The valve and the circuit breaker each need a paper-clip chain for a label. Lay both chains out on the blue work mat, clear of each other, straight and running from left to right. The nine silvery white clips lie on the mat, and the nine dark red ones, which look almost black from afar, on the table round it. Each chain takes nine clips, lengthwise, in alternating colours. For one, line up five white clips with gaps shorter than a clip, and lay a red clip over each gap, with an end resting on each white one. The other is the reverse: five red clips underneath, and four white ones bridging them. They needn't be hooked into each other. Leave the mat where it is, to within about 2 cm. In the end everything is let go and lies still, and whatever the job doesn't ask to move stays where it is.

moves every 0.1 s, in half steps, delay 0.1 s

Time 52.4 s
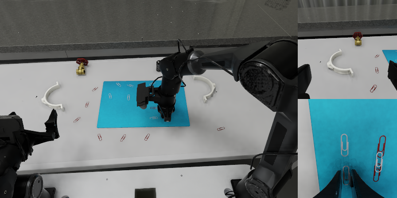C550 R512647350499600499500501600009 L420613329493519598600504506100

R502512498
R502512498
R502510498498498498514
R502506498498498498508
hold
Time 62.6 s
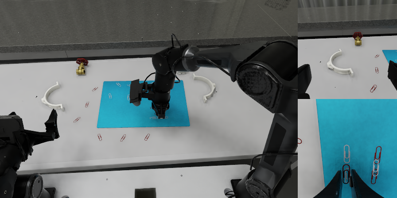C550 R507643350500600498500502600008 L420613329493519598600504506100

R502510500
R504518502
R506522502
R508526500
R508530498
R508530498
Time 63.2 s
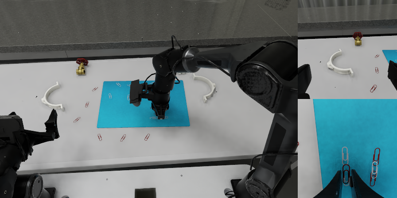C550 R507644350499600500500500600008 L420613329493519598600504506100

R508530498
R508528498
R508524498
R508520498
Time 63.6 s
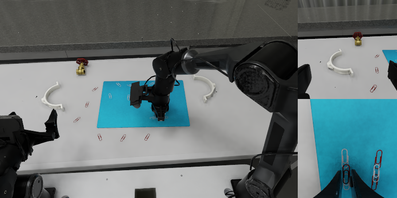C550 R507646350499600500500500600008 L420613329493519598600504506100

R508516498496498496492
R508516496496498496492
R506512496
R506506498
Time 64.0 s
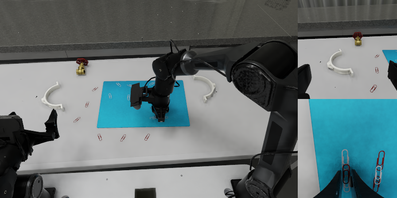C550 R507648350500600499500501600008 L420613329493519598600504506100

R504504500
hold
hold
hold
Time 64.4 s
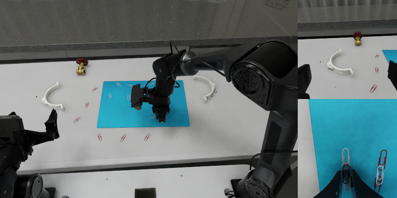C550 R508648350500600498500502600008 L420613329493519598600504506100

hold
R500500500500500500514
R500500500500500500508
hold
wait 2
